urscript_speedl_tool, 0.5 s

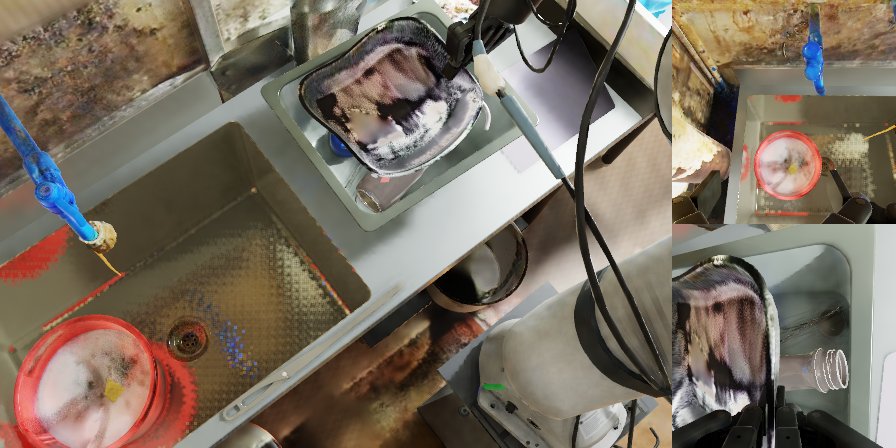R 172 762 518, -41 88 -26, 74 48 47, 9. L -401 550 36, -31 87 40, 79 0 61, 89. Camera 947, 0 94 34, 100 0 0

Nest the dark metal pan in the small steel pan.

speedl(in_tool([0.000, 0.031, 0.051, -0.27, -0.01, 0.00]), a=5) # right
rq_move(254) # right
speedl(in_tool([0.000, 0.000, 0.000, 0.00, 0.00, 0.00]), a=5) # left
rq_move(0) # left
